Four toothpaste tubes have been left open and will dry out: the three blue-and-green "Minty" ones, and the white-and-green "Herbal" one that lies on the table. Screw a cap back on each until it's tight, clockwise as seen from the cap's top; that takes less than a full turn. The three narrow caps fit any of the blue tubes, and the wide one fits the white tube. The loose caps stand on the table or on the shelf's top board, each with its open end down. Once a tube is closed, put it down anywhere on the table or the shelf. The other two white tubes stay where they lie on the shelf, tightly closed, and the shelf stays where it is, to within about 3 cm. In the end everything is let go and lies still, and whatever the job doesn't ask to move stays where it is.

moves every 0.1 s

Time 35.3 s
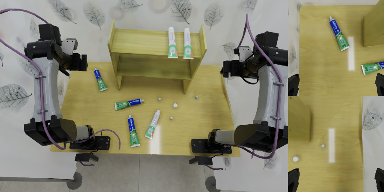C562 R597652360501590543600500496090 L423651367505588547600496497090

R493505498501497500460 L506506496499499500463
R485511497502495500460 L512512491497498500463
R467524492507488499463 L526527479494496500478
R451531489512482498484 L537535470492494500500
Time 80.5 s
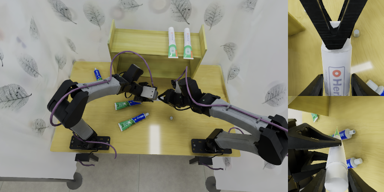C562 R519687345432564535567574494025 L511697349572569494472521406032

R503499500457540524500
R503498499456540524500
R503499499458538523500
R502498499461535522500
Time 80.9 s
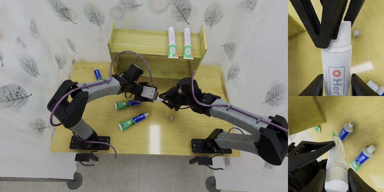C562 R520687346432564535543574448024 L511696349573568494471522407032

R501498498472525516500
R501498498481518511500
R501498499487512508500
R501498499491508506500
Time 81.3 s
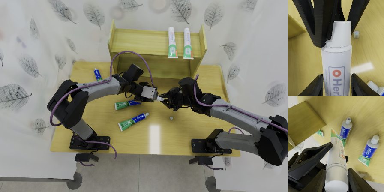C562 R520687346432564535528567432025 L512696349573568494471522407032

R501498499494506504500
R501498499496505503500
R500499499497504502500 L499501501
R501500499498502501500 L498502501
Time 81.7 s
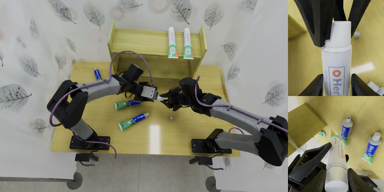C562 R520687346431564535523565427024 L512696349573568494471523407032

R501500500 L498503500
L498503500
L498503500
L498503500
L498503500
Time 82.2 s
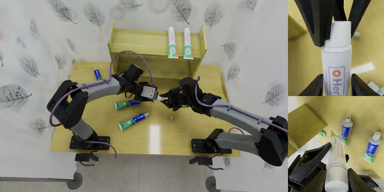C562 R520687346431564535523564427024 L512696349574568494471523407032

R501501500501500500519 L498503500
R501501500501500500519 L498503500
R503499499501499499512 L498503499
R505500498 L497503497
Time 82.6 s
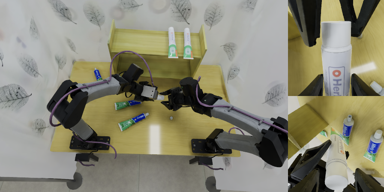C562 R520686346431563535520564426042 L512695350574568496472525407032

R510495494 L492509499498500502490
R516491491 L486514502497499503490
R521495486507487489500 L476525487493491513490
R524502483512475480500 L467536473489482523490
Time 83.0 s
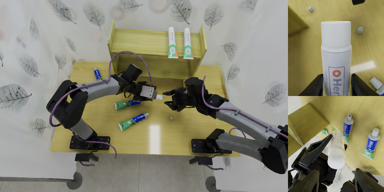C562 R525682343431563535524566429042 L509698350571571498475522406032

R521517482515463471493 L467541448486475531490
R518527481515455467493 L471541433485472534490
R514539481514449464495 L471541428485468535490
R514545482513446464500 L466544431486464536490
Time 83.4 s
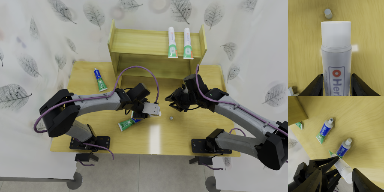C562 R529689340441578520565561454035 L505707327549587499488506401032

R514543483513444466500 L464546442489462535490
R515539485514443467500 L464545449492463532490
R516536487514442468500 L468547467495467527490
R517536488512441468500 L470547479497472523490
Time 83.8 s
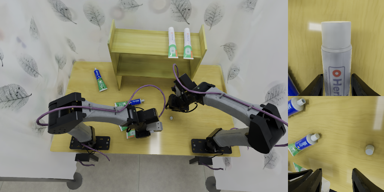C562 R531701336461592504592539501035 L501717309526597500513497401032

R519537490510442468500 L474538493499480517490
R521537491509443468500 L480530500501486511490
R520531493507449472500 L485519503501492507490
R519526495505455475500 L487514503501495506490
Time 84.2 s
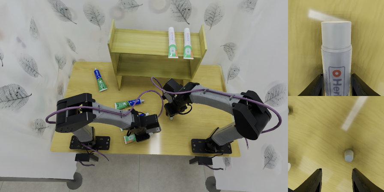C562 R534712333486599498586513550035 L499723308520598502526497404032

R516517498504465481500 L487512502501497506531
R514512499502474485500 L485512501501498507531
R511507499501483490500 L484512501501499508524
R509505499500489492500 L483513501501499508500
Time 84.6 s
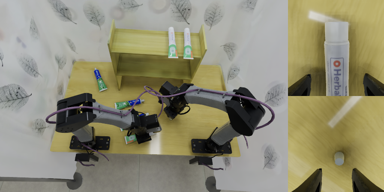C562 R536715333496600501574502567035 L499723308520598503528497404061

R508504497499492494500 L484512501501499508500
R507503496498494494500 L486509500500499507500
R506503496497494494500 L491504500500500504500
R506503496497495495500 L495501500
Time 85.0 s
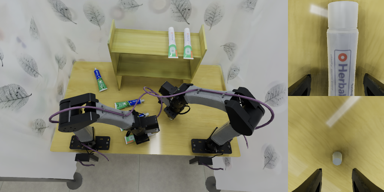C562 R536715333498600502571501570035 L496726308514599503529499404061

R505503496498496496500 L498500499
R505502497498497497500
R503501497
R502501498
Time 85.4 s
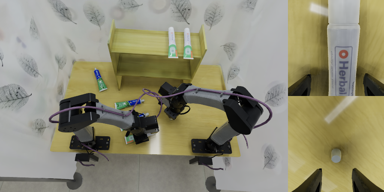C562 R538716332501600500569500572035 L495726308513599503529499404061

hold
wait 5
L501491500
L501482500
L499464507500500497491
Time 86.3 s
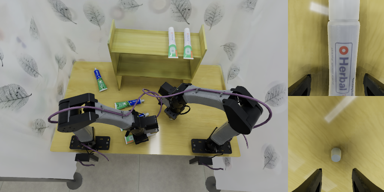C562 R538716332501600499569500573035 L494724308513599503528499404060

L499448514501501494491
L492457536501503489494
L483475555501504486500
L475495566502506486500
